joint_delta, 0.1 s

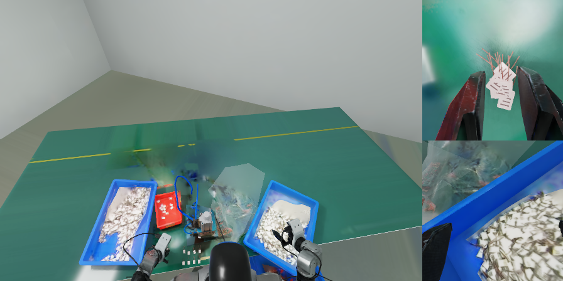R joints 1 -44 -49 -39 9 81 76, 229 -272 197, 72 37 -59, 40 -91 -9, 82. L joints 38 72 20 -28 -53 48 -15, 158 278 30, 37 -16 -91, -38 -92 1, 22. Camera -49 69 1094, 67 -1 -74, 1 -100 2

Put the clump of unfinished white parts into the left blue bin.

L527511572492476517476478
